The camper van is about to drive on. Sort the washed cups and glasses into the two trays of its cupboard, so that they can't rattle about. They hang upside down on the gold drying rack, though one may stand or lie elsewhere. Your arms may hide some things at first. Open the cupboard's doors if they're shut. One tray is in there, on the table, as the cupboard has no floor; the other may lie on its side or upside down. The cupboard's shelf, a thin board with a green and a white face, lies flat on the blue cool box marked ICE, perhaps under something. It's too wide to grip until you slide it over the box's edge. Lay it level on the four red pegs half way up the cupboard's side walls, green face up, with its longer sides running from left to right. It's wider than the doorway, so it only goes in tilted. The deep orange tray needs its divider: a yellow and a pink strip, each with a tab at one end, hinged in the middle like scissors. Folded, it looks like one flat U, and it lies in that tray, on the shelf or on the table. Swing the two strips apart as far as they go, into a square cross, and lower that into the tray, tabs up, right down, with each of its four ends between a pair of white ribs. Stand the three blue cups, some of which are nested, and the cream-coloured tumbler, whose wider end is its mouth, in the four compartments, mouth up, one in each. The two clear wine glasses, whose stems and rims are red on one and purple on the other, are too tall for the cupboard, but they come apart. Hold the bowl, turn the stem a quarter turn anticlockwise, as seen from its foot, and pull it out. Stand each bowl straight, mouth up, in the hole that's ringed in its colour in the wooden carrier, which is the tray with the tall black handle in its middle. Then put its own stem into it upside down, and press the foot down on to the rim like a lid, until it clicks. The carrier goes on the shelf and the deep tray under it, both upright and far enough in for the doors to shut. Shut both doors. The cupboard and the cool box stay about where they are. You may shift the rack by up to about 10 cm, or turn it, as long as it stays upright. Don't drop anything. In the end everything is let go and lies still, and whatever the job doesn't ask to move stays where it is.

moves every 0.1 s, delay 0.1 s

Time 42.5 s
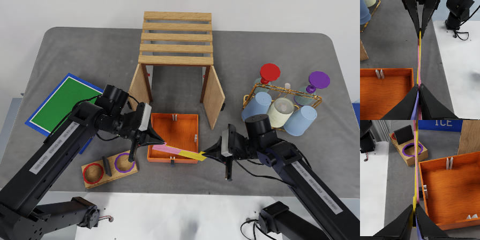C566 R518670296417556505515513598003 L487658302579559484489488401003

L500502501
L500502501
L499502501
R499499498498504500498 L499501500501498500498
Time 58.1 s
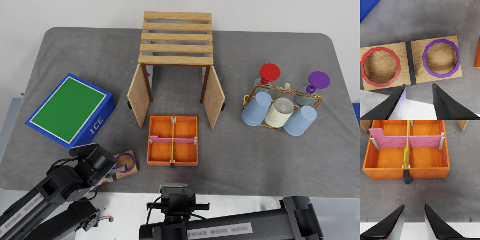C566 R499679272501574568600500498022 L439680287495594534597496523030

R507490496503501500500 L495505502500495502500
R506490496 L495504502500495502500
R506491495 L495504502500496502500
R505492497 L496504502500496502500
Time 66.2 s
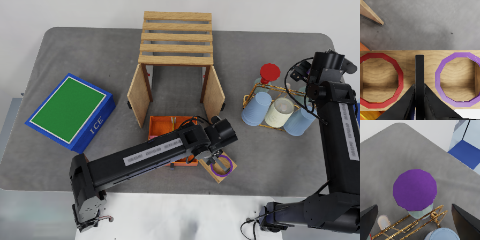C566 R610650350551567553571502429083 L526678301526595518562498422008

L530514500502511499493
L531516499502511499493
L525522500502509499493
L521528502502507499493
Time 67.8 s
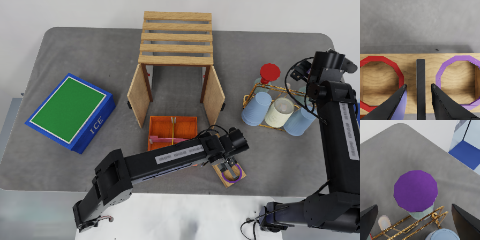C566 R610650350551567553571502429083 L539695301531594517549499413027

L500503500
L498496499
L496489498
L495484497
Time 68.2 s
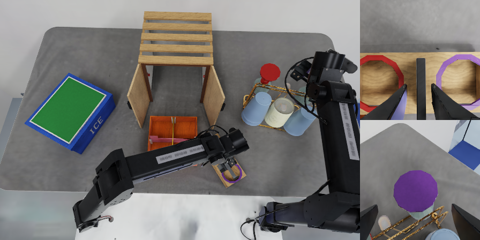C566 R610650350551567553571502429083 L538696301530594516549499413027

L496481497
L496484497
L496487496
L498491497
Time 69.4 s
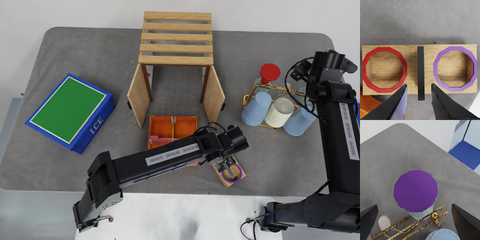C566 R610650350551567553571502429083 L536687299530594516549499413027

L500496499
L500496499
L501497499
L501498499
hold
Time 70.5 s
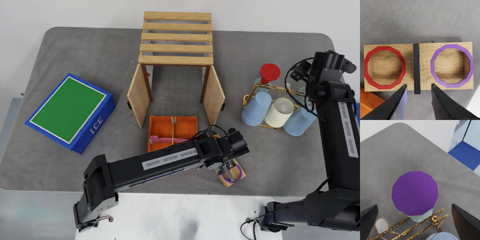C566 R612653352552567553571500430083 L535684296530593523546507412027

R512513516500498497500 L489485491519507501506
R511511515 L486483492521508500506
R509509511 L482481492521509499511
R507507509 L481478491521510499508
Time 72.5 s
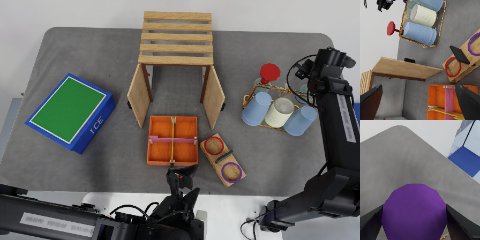C566 R618655359553566554573497431066 L510639274558541570506584446081

R498467503 L473451506519505505500
R497468504 L467455513519505506500
R491478508500499500490 L467469519516504506500
R487487510 L470481522514502505500
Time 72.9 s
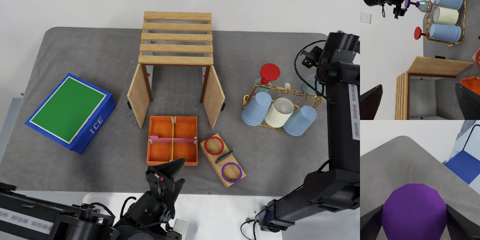C566 R616642361553565555574498432066 L498620277562526574499595468081

R486491512500500500490 L475488521512502505500
R481494516502500501490 L481493520510502503500
R475498519 L484497519510501501500
R473500520503500501490 L487499517510501501500
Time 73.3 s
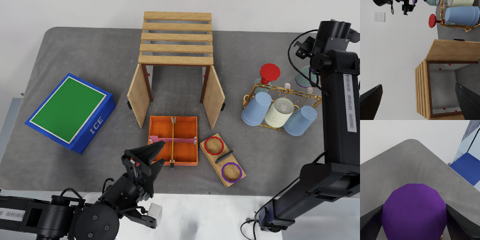C566 R608639368551564557575499434066 L489618286561518577494598481081

R473502519502500501490 L493499511509501499500
R473502518503501502490 L497500506507501498500
R470503518503501502490 L499501504507500498500
R481502511 L499499503505500498500
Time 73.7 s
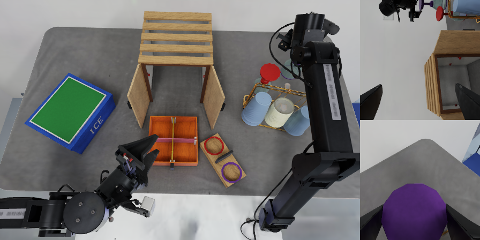C566 R596641376548564560577502436066 L486619289562511578495599491081

R481502508501501501490 L500498502
R475502508501502502490 L500498501
R468505510502501502490
R463506505501501504490
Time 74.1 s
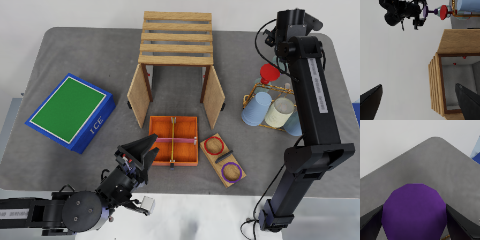C566 R586642381546564561577505437066 L486619290562508578495600493081

R465503499500502504490
R468502496500503504490
R470501488499503505490
R472500481498503505490
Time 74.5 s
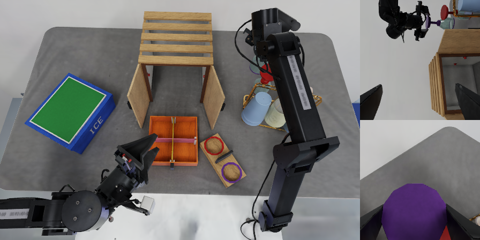C566 R571643380542567561577510437066 L486618290562508578496600493081

R475498478498503505490
R482495472497503506490
R487491466496503507490
R489490465496503507490
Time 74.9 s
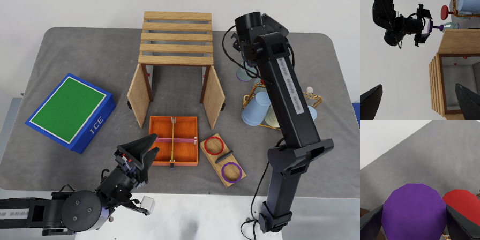C566 R562641371538572557575513435066 L486618290562508578496600493081

R493491463495501508490
R497493461494501509490
R501492460494501509490
R503494460494500509490
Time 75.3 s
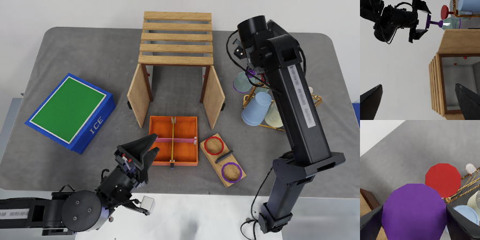C566 R560637357530579553572517433066 L486618290562508578496600493081

R504496460494499510490
R506496460494500511490
R505497460494500512490
R503500460494500513490
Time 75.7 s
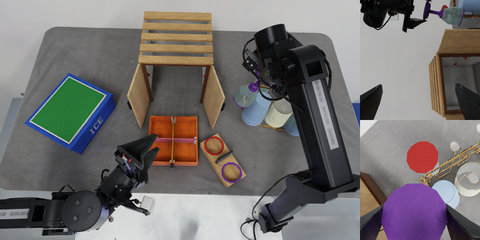C566 R561635344520585548571522433066 L486618290562508578496600493081

R501501463495499512490
R496501464495500514490
R491502463495500517490
R492502471496500513490
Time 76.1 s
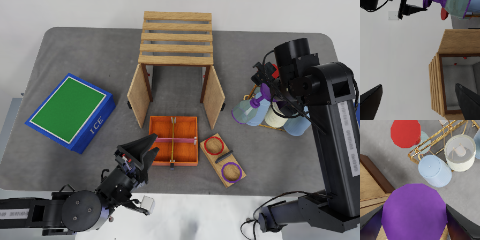C566 R560635328502590543566531432066 L486618290562508578496600493081

R487501474496501515490
R481502472495502518490
R475499470494503521490
R473497472494503521490
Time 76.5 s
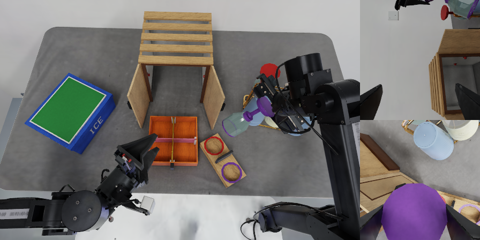C566 R554635318484591539557541429066 L486618290562508578496600493081

R471496474493503521490
R471494476492503521490
R471491478492503522490
R472490478492504522490
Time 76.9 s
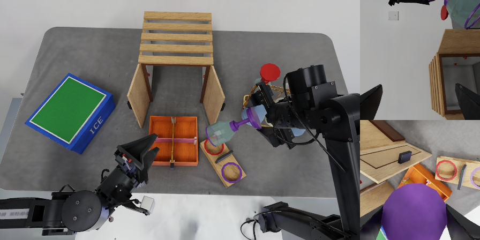C566 R546633311466588534545547424066 L486618290562508578496600493081

R472487479492504522490
R473485481492503522490
R474485482492502521490
R477486483492502519490
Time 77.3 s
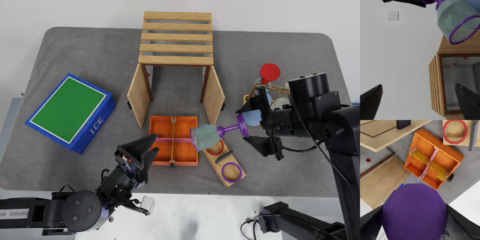C566 R536629304446579529529550418066 L486618290562508578496600493081

R483488487494501515490
R486489490495501513490
R487490491495501512490
R487490490495500511490
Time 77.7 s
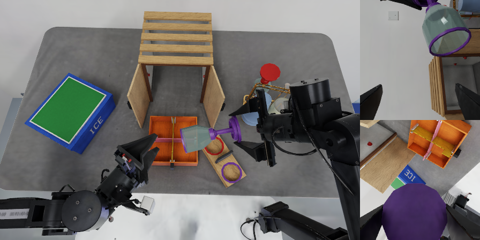C566 R531626301434571526518548414066 L486618290562508578496600493081

R489491491496500509490
R492493493497500507490
R493493494497500507490
R492493493497499508490
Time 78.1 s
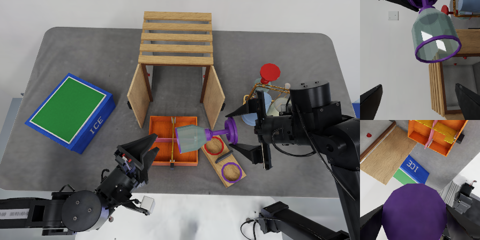C566 R528624299429566524512546412066 L486618290562508578496600493081

R492492492497499508490
R492492492497499507490
R494494494498499505490
R496496495499499504490
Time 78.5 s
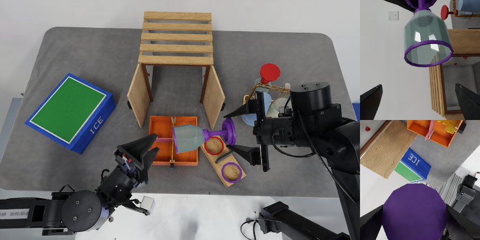C566 R526623298425562523509545411066 L486618290562508578496600493081

R498497496499499503490
R498496496500498503490
R498497496499498503490
R498497496499498502490
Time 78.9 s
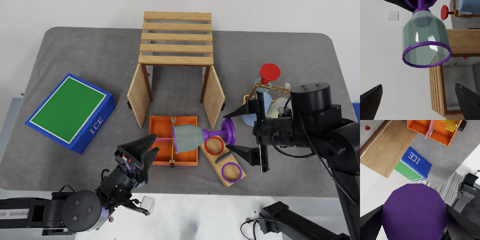C566 R526622298424561523509544411066 L486618290562508578496600493081

R498498497
R499499498
hold
hold
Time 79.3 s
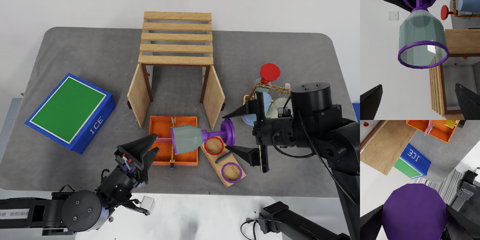C566 R525622297423560522509544411066 L486618290562508578496600493081

hold
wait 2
L507501502500498500500
L514502504500496499500
L521503506500495498500
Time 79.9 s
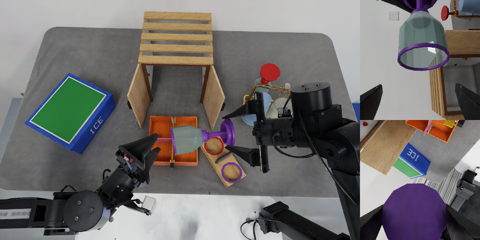C566 R525622297423560522509544411066 L489619290561508579496600493081

L522501507500495497500
L513498505500496497500
L511497504500497497500
L511497504500497497500
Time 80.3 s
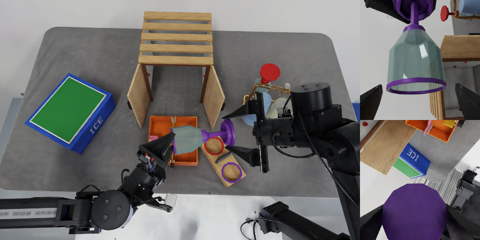C566 R525622297423560522509544411066 L496620292558507581497600493081

L512499504500497498500
L506498503
L504497503
L505497503
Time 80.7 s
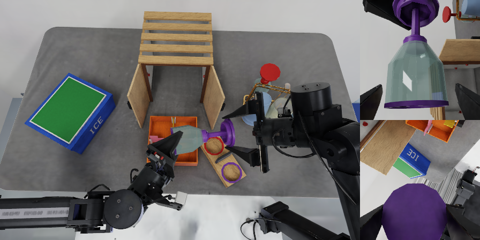C566 R525622297423560522509544411066 L500621293556506582498600493081

L505498502
L503498501
L501498501
L500498501500500499460
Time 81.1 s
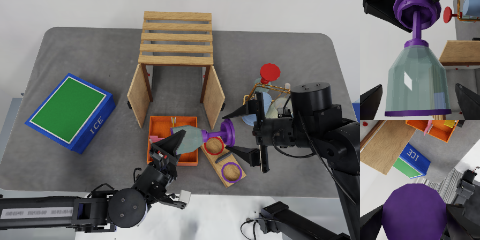C566 R525622297423560522509544411066 L501621293556506583499600493081

L500498501500500500460
L500499500500500500473
L500499500500499500478
L500499501500499500478
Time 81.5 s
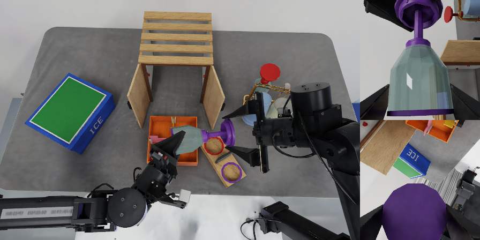C566 R525622297423560522509544411066 L501620293556506583499600493063

L500499500500500500478
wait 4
R500500500504500501490 L500500500499500500490
R500500500508501502490
R500499501513501502490 L500500500497500499490
R500499502515501503490 L500500500497500498490
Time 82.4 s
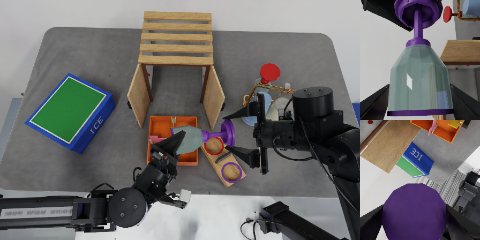C566 R525622297422557528508552415066 L501620293556508582498600492063

R499498503518501503490 L500500500496500498490
R499498503520501503490 L500500501496499498490
R499497503520501503490 L500499501496499497490
R499495502521501504490 L499499501496499497490
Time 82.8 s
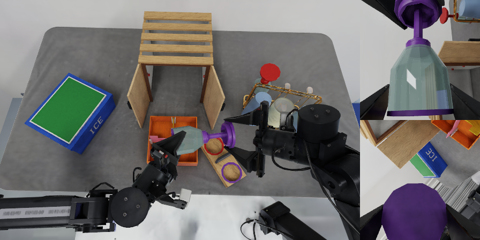C566 R526622297421546541504570429066 L502621293556511582498599488063

R499495503521500504490 L499498501495499497490
R500494503522500504490 L500498501495499497490
R499495503522501503490 L500499501496499496490
R499495503522501503490 L499499501496500496490
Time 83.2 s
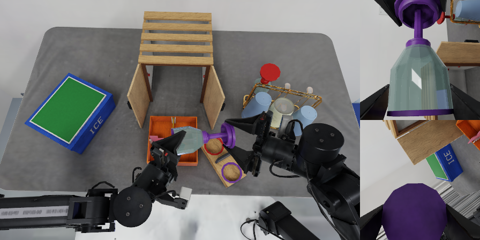C566 R525622297420531551501586449066 L501621293556514582498599484063

R500494502522501504490 L500498501495500496490
R500493502522501504490 L500497501495500496490
R500493502522502503490 L500497500496499497490
R500493502522502503490 L500498500496499497490
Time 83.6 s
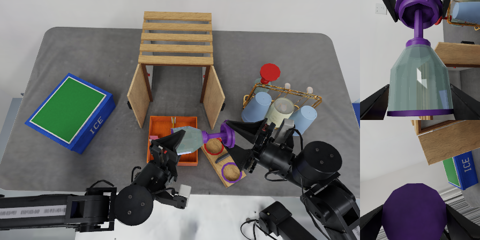C566 R525622297419516557497595469066 L501621293556517581499598480063

R501493501522501504490 L500498500496500496490
R501493501522501504490 L501498500495500496490
R501493501523502504490 L501497500495500497490
R501493501523502503490 L500498500496500497490
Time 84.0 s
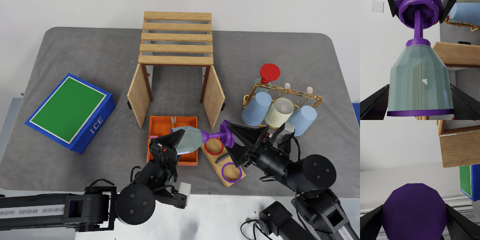C566 R525621297420498559493600494066 L501621293555520581500597475063

R501493500521502503490 L500498500496500496490
R502494500520502503490 L501498500496500497490
R502494500518502503490 L501498500497500498490
R501495500515501502490 L501499500497500498490
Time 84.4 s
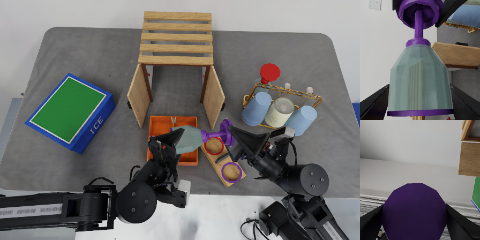C566 R525621298421478557489597521066 L501621293555523580502596471063

R501495500509501501490
R501497499504501500490
R502498500 L500499500
R502498500500501499490 L499500500
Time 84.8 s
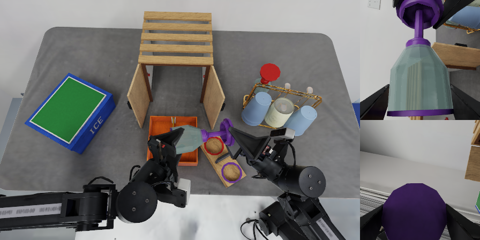C566 R525620298421475556488596527066 L501621293556524580503595470063

R502498500498501499490 L498499499
R503499501497501499490 L498499499501500500490
R504500502496501499490 L497500499
R504500502495501499490 L496500500
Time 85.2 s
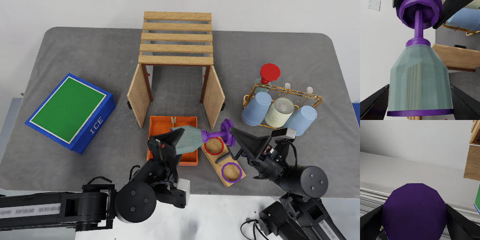C566 R526620297421477556489597524066 L501621293557523579504595469063

R504500502496501500490 L496500500
R505500502497501500490 L496500499
R505500502 L496500499
R504500502 L496500499
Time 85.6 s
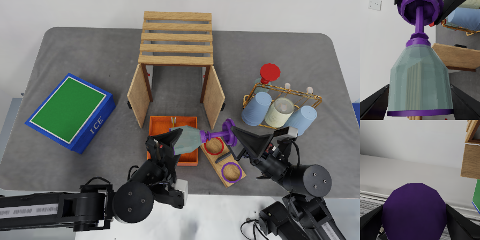C566 R527620297420480557490597520066 L500620293557523579505595469063

R503499502 L496501500
R502499502 L497502500
R502499502 L498502500
R502499502 L498502500
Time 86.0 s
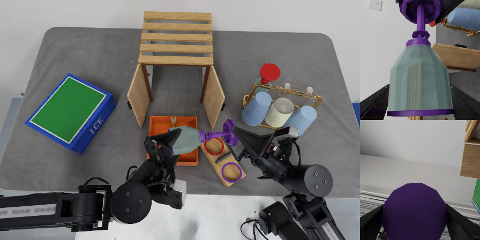C566 R527620297420480557490597520066 L500620293557523579504595469063

R502499502 L498501500
R502499502
hold
hold
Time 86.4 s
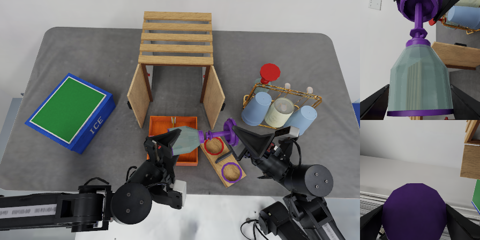C566 R527620298421480557490597520066 L499621293556523579504595470063

hold
hold
R503501501500500499490 L496501500
R506502501501500497490 L493501499
R506506500502499493490 L492500499
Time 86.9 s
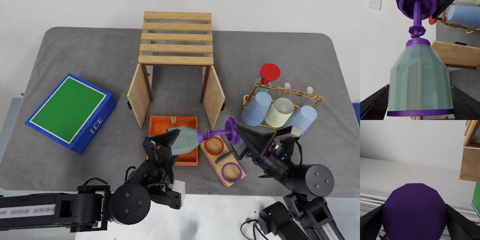C566 R529620299422481559491598520066 L498621293556523579504595470063

R504509500503499489490 L492500498
R500514500504499484490 L495501499
R496518501504499481490 L498501500
R496521502505499479490
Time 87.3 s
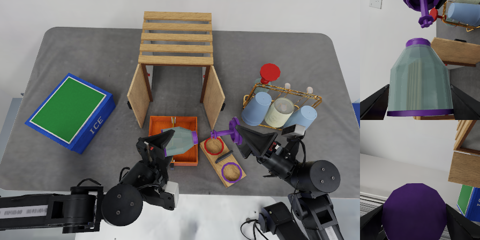C566 R530623299420492559507597523066 L496621292556523579503595470063

R497522503505499479490
R498522503506499479490 L505504501501501504490
R498522503506499479490 L510508501502501508490
R500521504506499479490 L516512501503503513490
